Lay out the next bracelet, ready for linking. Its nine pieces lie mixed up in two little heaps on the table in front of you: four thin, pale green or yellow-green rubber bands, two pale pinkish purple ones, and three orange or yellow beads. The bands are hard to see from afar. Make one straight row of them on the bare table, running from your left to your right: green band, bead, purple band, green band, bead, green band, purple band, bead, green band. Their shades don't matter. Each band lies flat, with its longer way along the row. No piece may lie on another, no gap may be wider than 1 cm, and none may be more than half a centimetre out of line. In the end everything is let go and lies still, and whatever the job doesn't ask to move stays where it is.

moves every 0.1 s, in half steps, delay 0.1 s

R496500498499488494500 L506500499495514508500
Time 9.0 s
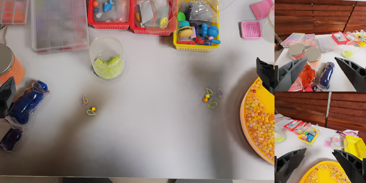C572 R572667322471558576594501535080e575653201 L424666312516556582598498482079e441653189

R494500497497476486500 L512500499492528517500
R492502495498472482500 L518502498490532521500
R488504495498472482500 L527506494490532521500
R483506492496472482500 L535506493490534519500
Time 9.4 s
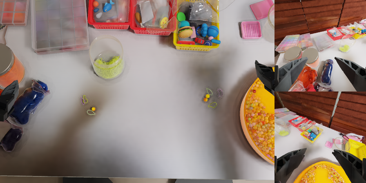C572 R570666322465562570587493549080e584650203 L427666311523562575593508464079e429650190

R481506490496470482500 L539506493490534519500
R479506490495470484460 L539508493490534521460
R481508490496472482460 L543508494490534521460
R481508492498472482460 L543508494492534519460
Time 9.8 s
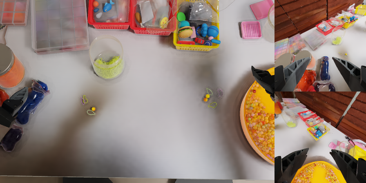C572 R566667320459569559571484568048e596644207 L436668309531572562578518440045e414643194

R481506492497470484469 L543508496492534519471
R481508490495470484482 L541512495490534521484
R481508492498472482493 L541514493490534521495
R481510492498472482500 L541516493490534519500
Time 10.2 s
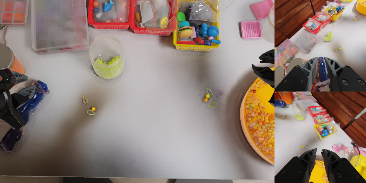C572 R561669318456575549553477582017e605639212 L444670308534581549558523422017e402636203

R479510492496470482500 L541518493490534519500
R480510494498470482500 L541520495490534521500
R480510494497470484500 L541520495490534521500
R481512492495472484500 L541522495492534519500
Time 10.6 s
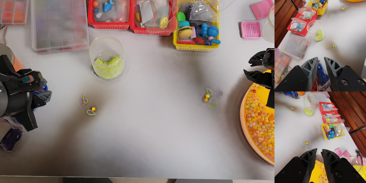C572 R557671316457582538531475591017e612633220 L453674306531589534533523409017e395630216

R483514492498472482500 L541524495492534519500
R481514492498470482500 L541526495490534519500
R481516492497470484500 L543526496490534519500
R482516494498472482500 L545528496492534519500
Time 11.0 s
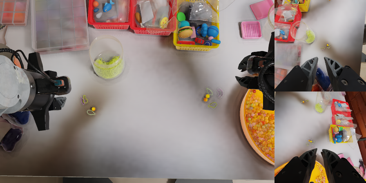C572 R554674314460587528511474596017e616628228 L459679305526594522510520403017e395628229

R480516494498472482500 L545530496492534519500e517496580
R480516494497470484500e511468555 L541532495490534519500e517488580
R480516494497472484500e507474555 L534532497490534519500
R484518497498472482500 L530526499490534519500
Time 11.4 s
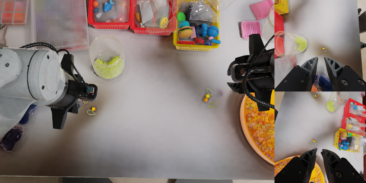C572 R549678312467593518486477596017e618623239 L468687303515598510481512403017e399628246

R480518496498470482500 L526524498490534519500
R478520496499472484500 L518518500492534519500e519456578
R474520496499472486500e486502547 L510514501492534521500e519444580
R476522494497470486500e486498549 L502506504497562514500
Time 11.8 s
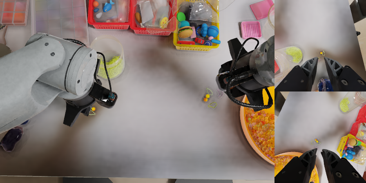C572 R545683310476597510464482591017e615624248 L472691302502600500457501410017e404624258

R480524496497470484500 L499502506501588506500
R480524496497472484500 L498500504502594502500
R478522494497472484500 L498500502500594500500e492460517
R482518496497472484500e480492548 L498500502500594500500e492454517
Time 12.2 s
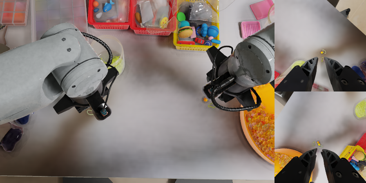C572 R543688309487599504443489582017e611626257 L473691303501600500409501459017e404618264

R484516497497472484500e482484551 L494498503502596502500
R494512501498470482500 L496500502502596502500
R492510501497470484500 L496500502500594500500
R494510501499474492500 L496506500500562500500e499470512
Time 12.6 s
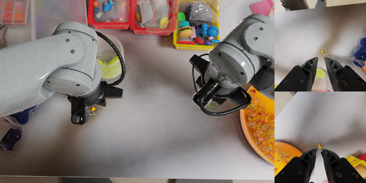C572 R540691308497600500429498570017e608625265 L473691303500600500402500521017e404612266

R500510502500478496500 L496510502500528500500e501472512
R500512502500482500500e505472516 L494512501500518502500
R500512502500484500500e506466519 L498510502500516502500
R510506505502488496500 L502508500500512500500
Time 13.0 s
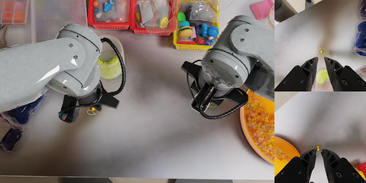C572 R540693308500600500418500557017e607621269 L472693303500600500411500546017e404608268

R504506502500480498500 L502510498500520500500e503484510
R500510500500470500500 L500510498500530500500e503480510
R502508502500478500500e503476510 L496506502500524502500
R502504500500492500500e503478510 L498504500500508500500
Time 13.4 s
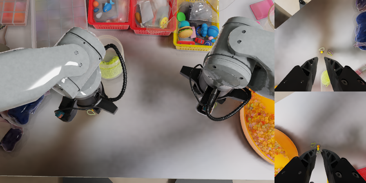C572 R539695308500600500410500544017e607619270 L472695303500600500419500558017e404607269

R506498505
Le502492504
Le502492504
hold
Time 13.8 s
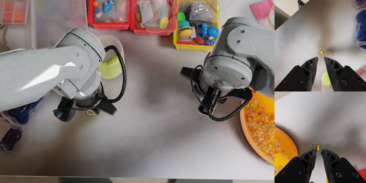C572 R540695308500600500409500542017e608617271 L472695303501600500420500560017e404606269

hold
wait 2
R502516498 L498514500
R506532499 L496528498
R508540497 L497538494
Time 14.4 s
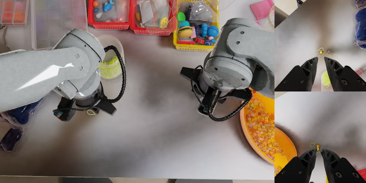C572 R540696309499600501409499542017e608617271 L472697304500600501420500560017e404606269

R506540497 L498538496e511492515
R502532496e495496510 L498530496e512480519
R500524496e495492512 L492520501
R502512502 L496514502
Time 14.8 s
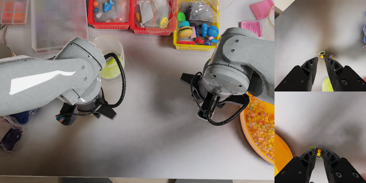C572 R541704308500600500409500542017e607618271 L471703303501600500420500560017e406606271

R500510502 L500512500e511484515
R500508502 L500510498e512476519
R500506500 L496504504
R500504498500500500483 L496502504500500502483
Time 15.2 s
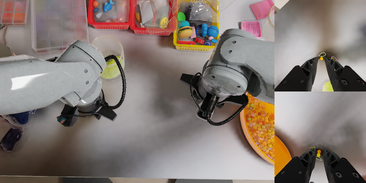C572 R541705309500600500409500542017e607617272 L472705303501600500420500560017e407604273

R500504498500500500483e499492506 L498500502500500500483
R500502498500500500493e497492506 L500500500500500500492
R500502500500500498492 L498500500500500500492
R500502498498500500492 L498500502500500500492
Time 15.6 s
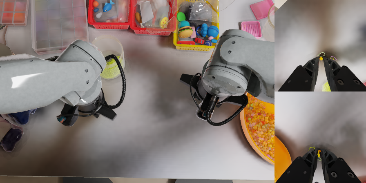C572 R541705309500600501409500542008e607616272 L472705303501600500420500560009e407603273

R500488498 L498486502
R500474500 L500472500
R493460507502496500492 L510460501500504500492e509456515
R486450517502492500492 L520454502500510500492e516446521
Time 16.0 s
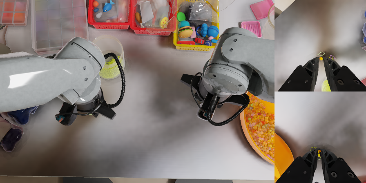C572 R541702308500600499409500541008e607615273 L472701302501600499420501560009e407600274

R486458517502488500492 L520462504502514502492
R485470517504484500492 L516474501502516500492
R491484509502490500492e495480516 L510488499500510500492
R495492506e497482512 L506496501e509484507
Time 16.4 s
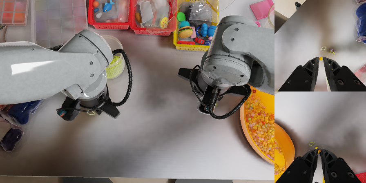C572 R538696310500600500406500534008e606613274 L475695303500600500426500567009e409594276

R500496504 Le507486507
R500496502
hold
hold
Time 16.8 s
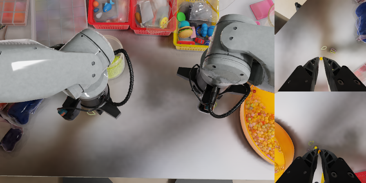C572 R539696310500600500406500533008e606612275 L475695303500600500426500567009e410592277

hold
hold
hold
R489502493500488500492 L508500499500514500492
R475502488498474500492 L514500495500528500492
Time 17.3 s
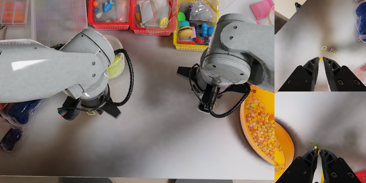C572 R538695310500600500405500531008e605612276 L476695303500600500429500570009e411592278

R454510476500470500492 L527506490500530500492
R442520473502472500492 L537510489500530500492e540480530
R458516474498480500492e474500526 L527508490498520500492e540466528
R468520479498480500492e476494524 L520512496500520502492
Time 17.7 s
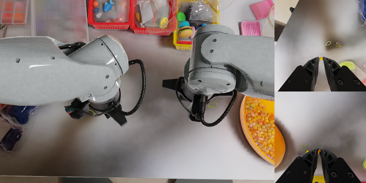C572 R529698305500600499401500512008e601614280 L482696301501600499444501583009e417592281

R469522487502474500492 L533522495502528502492
R475518486500470500492 L537524487500532500492e550492526
R487512491498470500492 L529520488498532500492e550478524
R496514500500466500492 L508512499500532502492
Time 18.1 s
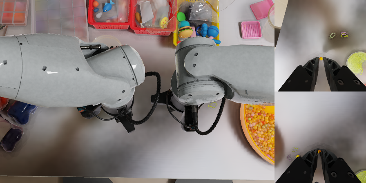C572 R524701302500600499400500492008e597614283 L489701299501600500464501593009e425589286

R500520504502462500492 L502508500500530502492
R502520502500478498492e493492509 L498512502500534502492e541464514
R500514500e491494509 L498518500500538502492e553456515
R500508504500500500514 L490516505502522504492
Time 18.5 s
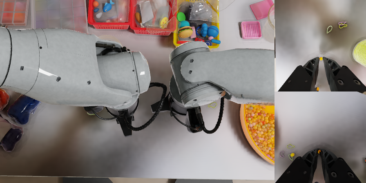C572 R524705302500600500403500475008e596613284 L491703299501600499485501599009e431585288

R500506502500500500514 L492514503
R502500502500500500511 L496510502500500500514e522486504
R502496500 L498506498500500500511e526478504
R500484500 L494498503502500502507
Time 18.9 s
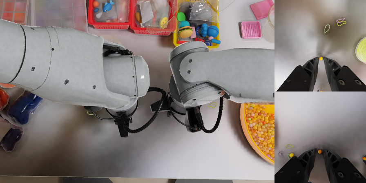C572 R524705303500600500403500476021e596612284 L490705299501600499491501600020e436581290

R500474500 L496494502
R518476506502484500500 L498484502
R538482507502466500500 L498474502e510464495
R551488508500462500500 L480476502500506500500e507456493
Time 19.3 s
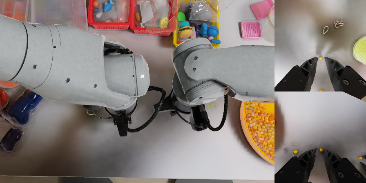C572 R527701303500600500407500463021e599610282 L490702299501600500491501600020e437577289

R556490507500462500500 L461484505502514502500
R550492506500464500500 L448488503500512502500
R542494504500464500500 L446488503500512500500
R532498503500462500500 L449492504500512500500
